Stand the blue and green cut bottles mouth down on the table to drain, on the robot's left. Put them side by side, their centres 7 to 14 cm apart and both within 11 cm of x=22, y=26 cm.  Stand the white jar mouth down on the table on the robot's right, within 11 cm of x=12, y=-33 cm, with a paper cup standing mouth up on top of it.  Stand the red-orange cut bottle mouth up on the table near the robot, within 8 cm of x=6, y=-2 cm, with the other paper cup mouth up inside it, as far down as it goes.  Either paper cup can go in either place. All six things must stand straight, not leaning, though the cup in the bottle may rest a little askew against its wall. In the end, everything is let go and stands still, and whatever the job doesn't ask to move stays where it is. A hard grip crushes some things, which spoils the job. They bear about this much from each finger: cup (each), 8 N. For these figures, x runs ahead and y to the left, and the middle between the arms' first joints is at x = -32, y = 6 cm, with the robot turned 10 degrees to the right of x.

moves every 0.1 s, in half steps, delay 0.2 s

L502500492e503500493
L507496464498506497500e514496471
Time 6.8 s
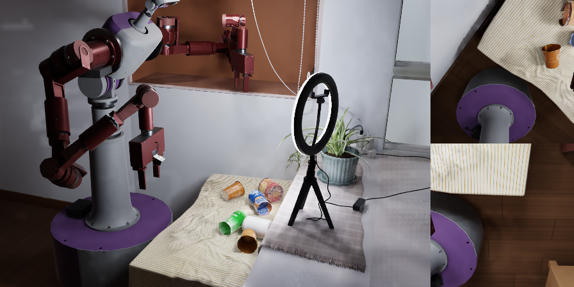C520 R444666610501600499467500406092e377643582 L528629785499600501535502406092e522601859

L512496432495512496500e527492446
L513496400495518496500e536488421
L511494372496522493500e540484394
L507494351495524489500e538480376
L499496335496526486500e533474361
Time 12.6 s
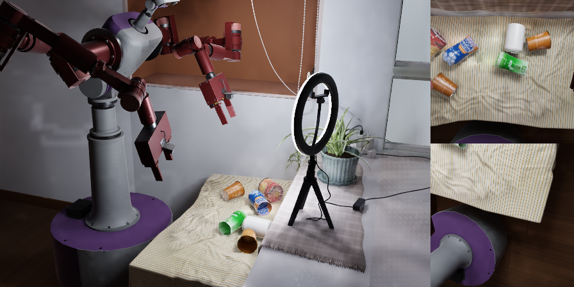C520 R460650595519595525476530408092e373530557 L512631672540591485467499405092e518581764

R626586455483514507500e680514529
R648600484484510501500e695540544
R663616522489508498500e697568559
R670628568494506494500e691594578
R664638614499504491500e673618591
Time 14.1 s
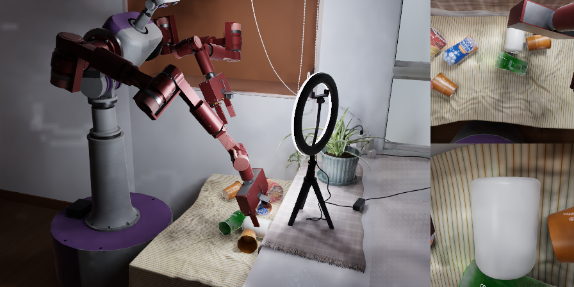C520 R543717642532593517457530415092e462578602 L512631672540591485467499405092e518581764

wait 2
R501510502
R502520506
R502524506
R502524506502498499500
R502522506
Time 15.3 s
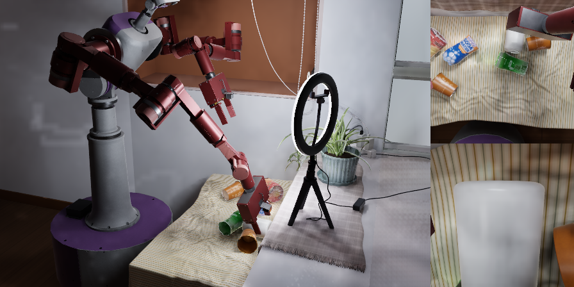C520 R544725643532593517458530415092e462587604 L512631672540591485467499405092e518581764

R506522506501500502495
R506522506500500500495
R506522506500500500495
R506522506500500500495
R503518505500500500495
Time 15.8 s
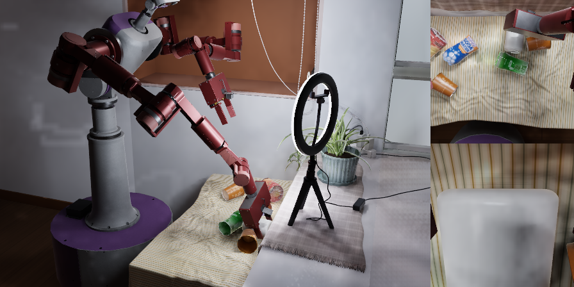C520 R546731644532593517458530415088e462594607 L512631672540591485467499405092e518581764

R503514505500500500495
R501508502500500500495
R498502501500500500495
R500500500500500500495
R500500500500500500495
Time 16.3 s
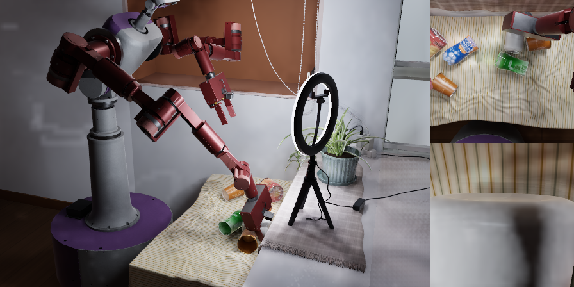C520 R547734645532593517458530414080e462598610 L512631672540591485467499405092e518581764

R500500500500500500495
hold
hold
hold
hold
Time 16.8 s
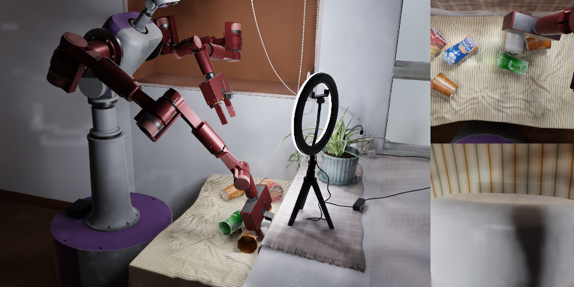C520 R547734645532593517458530414075e462598610 L512631672540591485467499405092e518581764

R500500500500500500495
R500500500500500500509
R500490500
R500478500
R501474497
R501474497
R501476497
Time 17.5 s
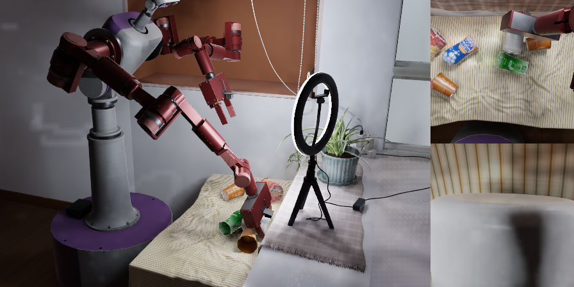C520 R547731646532593518458531415075e462596609 L512631672540591485467499405092e518581764

R502476499
R502474499
R502474499
R501476497
R501476497
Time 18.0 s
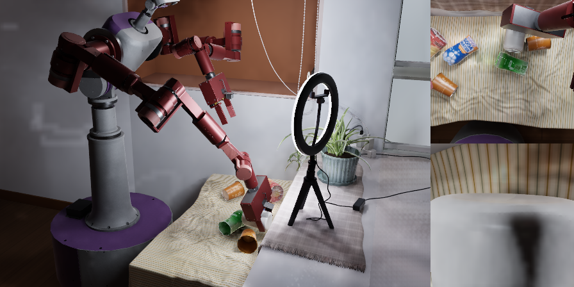C520 R547725646532593518458531415075e463589607 L512631672540591485467499405092e518581764

R502474499
R502474499
R501474497
R501476497
R502476499
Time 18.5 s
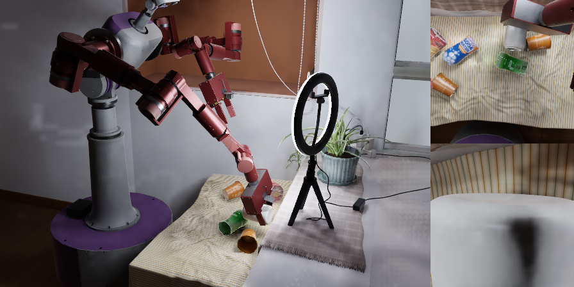C520 R547718646532593518458531415075e463583606 L512631672540591485467499405092e518581764

R502474499
R501474497
R501476497
R500476500
R500474500
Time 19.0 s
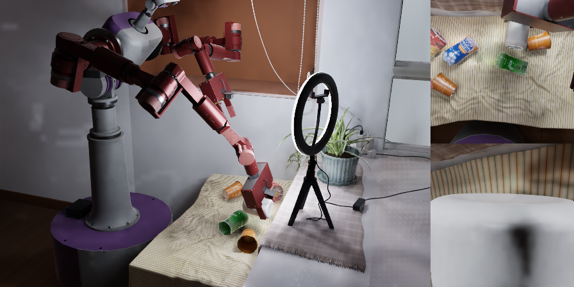C520 R547712646532593518458531415075e463577604 L512631672540591485467499405092e518581764

R502484499
R502496499
hold
hold
hold
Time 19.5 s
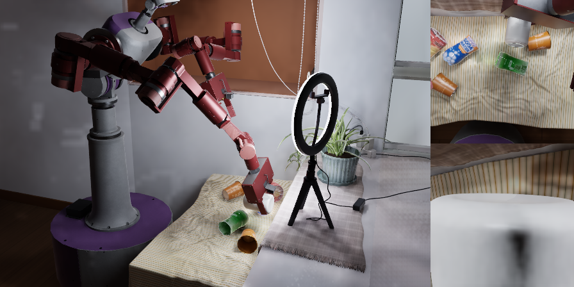C520 R548707646533593518458531415075e463573604 L512631672540591485467499405092e518581764

R500502500e499502498
R499506498499496496500e497504495
R498512497499492488500e495506489
R498516497499492484500e492508484
R495518496498490479500e488512479
R492516496498486475500e486512476
R485514496497486473500e484514472
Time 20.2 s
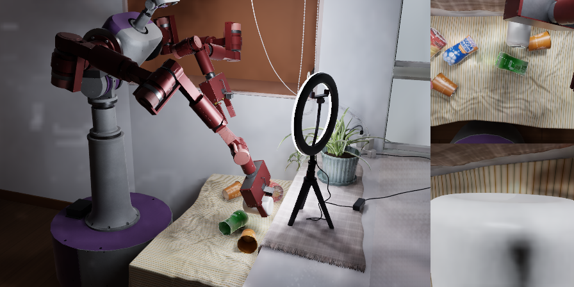C520 R548710645541589519466534412075e462574601 L512631672540591485467499405092e518581764

R482508498498488472500e483514471
R476502497497488471500e480518466
R471496495498490468500e478516467
R466490496498490468500e479516468
R462482494496492469500e477514469
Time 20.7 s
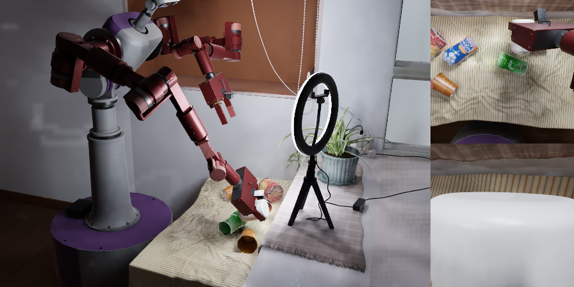C520 R543711644561576523488537408075e457578593 L512631672540591485467499405092e518581764

R462474494497494471500e478514471
R461474492497496473500e480512473
R463470491496500476500e480512477
R466472492497500481500e481510479
R471474493499500484500e486508483
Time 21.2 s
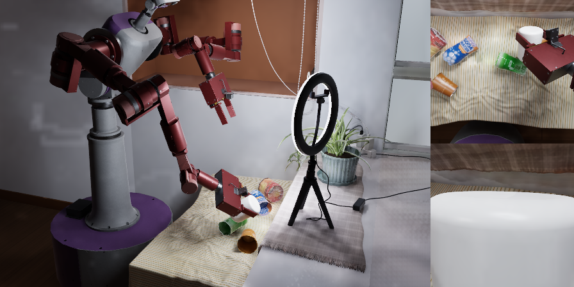C520 R533705642578557525504535406075e452582586 L512631672540591485467499405092e518581764

R478480493498502487500e491506489
R488488496497500492500e494504494
R497496499e498500497
hold
hold
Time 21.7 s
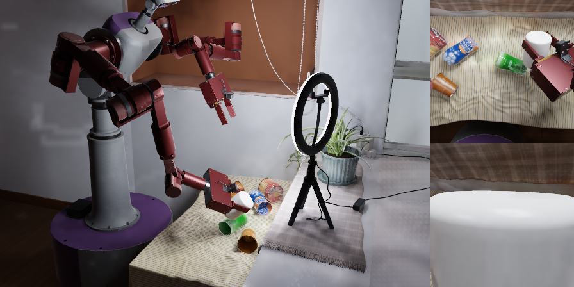C520 R527700641585548523507532406075e449584582 L512631672540591485467499405092e518581764

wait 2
R500500500502502499500e499506498
R502504496500504493500e497520499
R502510489498504487500e495536503
R502514484498508482500e491552504
R496516479495512477500e487566506
R487518473492514474500e481578508
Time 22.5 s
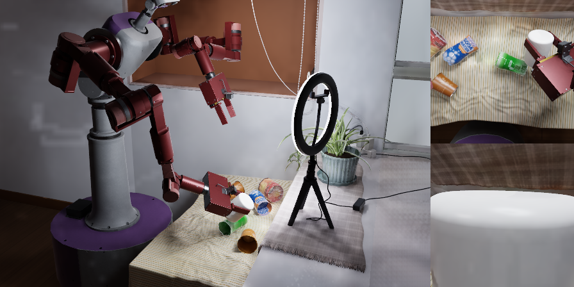C520 R528701638589542520507530405075e448589583 L512631672540591485467499405092e518581764

R476518468491516472500e473586510
R462518465490518471500e468590514
R446518462487518470500e461594517
R433516460486520471500e454592518
R420514462486522471500e451590520
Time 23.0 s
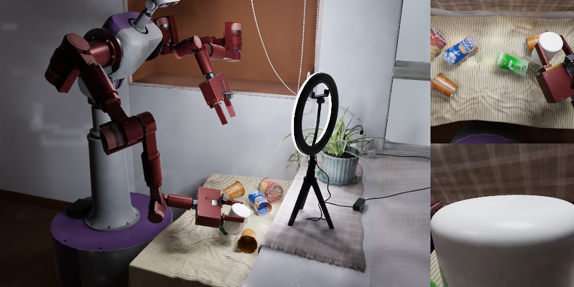C520 R522705629598518503500520402075e441610585 L512631672540591485467499405092e518581764

R409508464484520472500e447584521
R404506468485520477500e446574519
R406502474484518479500e448564520
R407502480486516483500e453556519
R422500484488514486500e459544518
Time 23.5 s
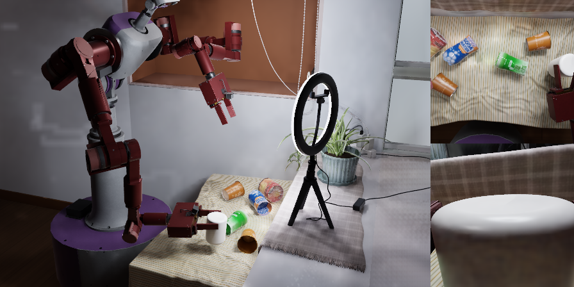C520 R500706619598491484485506401075e428632590 L512631672540591485467499405092e518581764

R440500489491510489500e468532514
R463500495494506494500e481518508
R486500500e492506503
hold
hold
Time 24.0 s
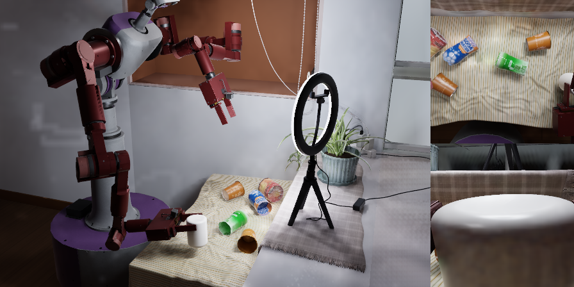C520 R484706616595480477476499403075e420641594 L512631672540591485467499405092e518581764

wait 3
R500510500
R501522502
R501524502503500501500
R498524501
R498524501
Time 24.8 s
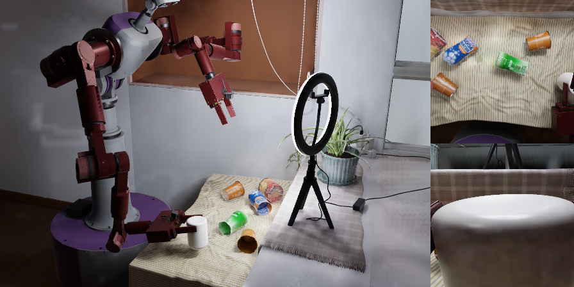C520 R485709616595479477476499403075e419643596 L512631672540591485467499405092e518581764

R498524501
R500524500
R500524500
R498520501
R498516501
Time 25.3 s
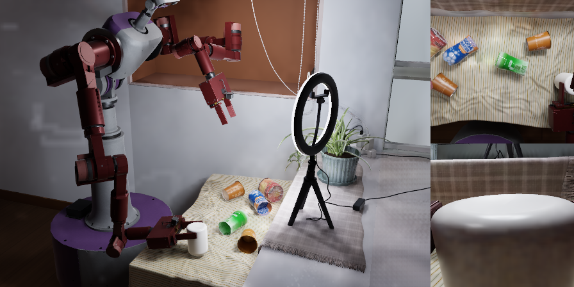C520 R485715616595479477476500403075e417647600 L512631672540591485467499405092e518581764

R500510500
R500508500
R500506500500500500517
R500502500500500500517
R498498501
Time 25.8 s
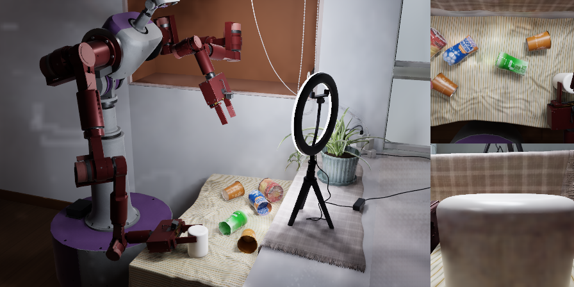C520 R484718616595479477476500403081e415649602 L512631672540591485467499405092e518581764

R497496502
R491488501
R484482501
R482480502
R482480502
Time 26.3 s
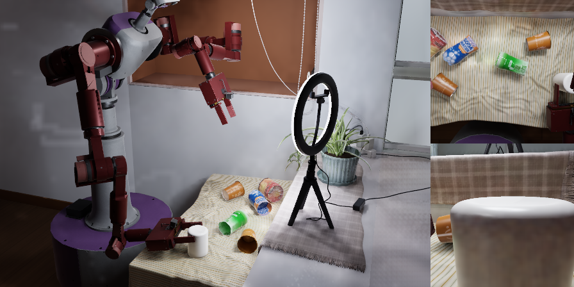C520 R483717617595480476476500403092e415648602 L512631672540591485467499405092e518581764

R483480504
R484480501
R484480501
R483480504
R483480504
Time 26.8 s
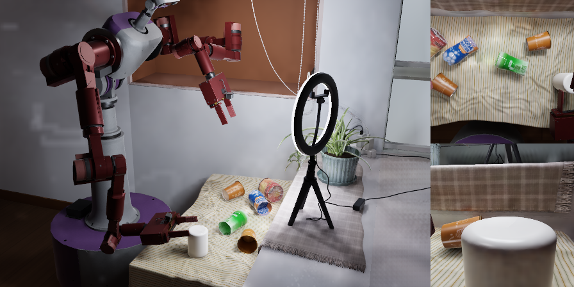C520 R478711618595480476476500403092e416646597 L512631672540591485467499405092e518581764

R484480501
R490488499
R497496499e490500492
Re491502494
hold
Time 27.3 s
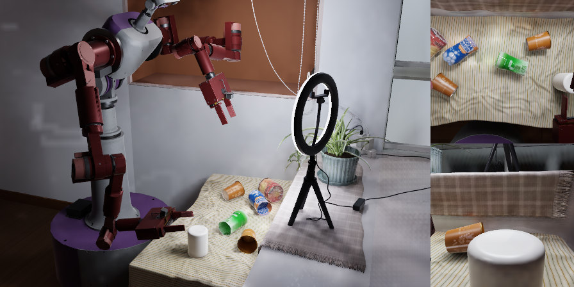C520 R475707619595479476476500403092e416644594 L512631672540591485467499405092e518581764

hold
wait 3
L501512494498496504500e499510503
L507540481488486515500e502540511
L514576467477472530500e501578523
L520614461471460543500e494612535
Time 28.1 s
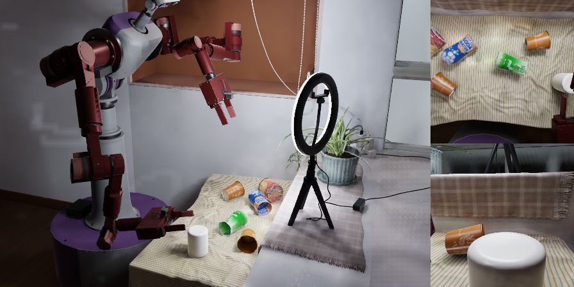C520 R475706619595479477476500403092e415644594 L512633671538591484470496405092e518584765

L530644461468448550500e485634546
L535676477468438553500e470648556
L537694497473434549500e457650565
L532706520480434547500e442640565
L525706541486438540500e435622565
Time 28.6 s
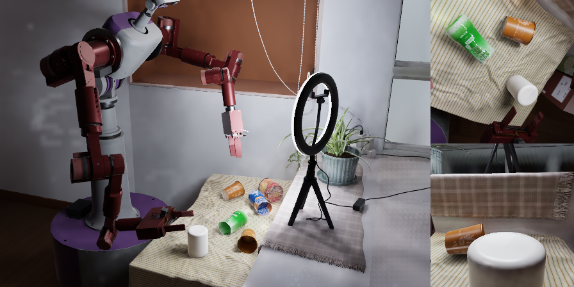C520 R475706619595479477476500403092e415644594 L519669662510594468524466409092e513614775

L510690555490446533500e435602562
L502648554497458524500e447574547
L498590537499476513500e466542528
L497532514501492504500e488516511
L499506503
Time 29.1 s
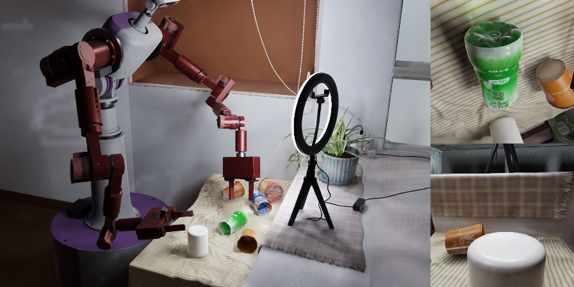C520 R475706619595479477476500403092e415644594 L524716673500592461573473437092e499641789

hold
hold
hold
L497508492498500501495
L494516484498498501495
L493518483e462518475
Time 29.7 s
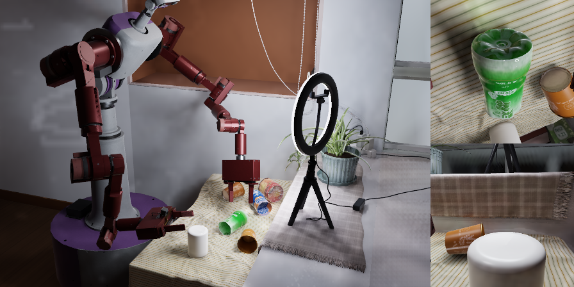C520 R475706619595479477476500403092e415644594 L524718674500592461574474439091e497643790

L493518483e452522472
L492520484
L492522484500498500500
L496520486e466510477
L497520488e462512475
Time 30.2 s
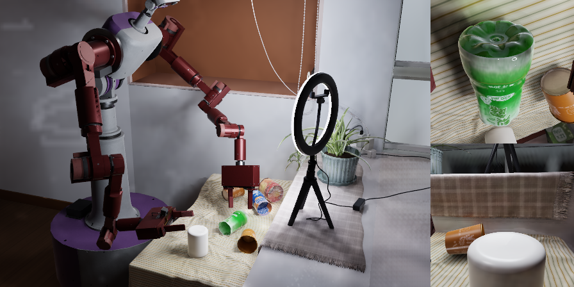C520 R475706619595479477476500403092e415644594 L523722669500592460575474440088e490645784

L495522489
L496524491
L501522490500500500495
L501520490500500500495
L498522489500500500495e476500478
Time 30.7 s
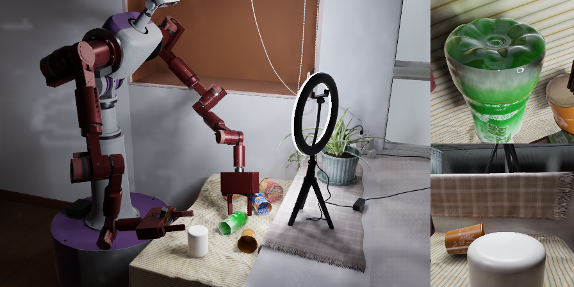C520 R475706619595479477476500403092e415644594 L523729667500592460576474440087e484646778

L499522491500500500495e475500476
L497510492500500500495
L499508496500500500495
L499510496500500500495
L499506496500500500495
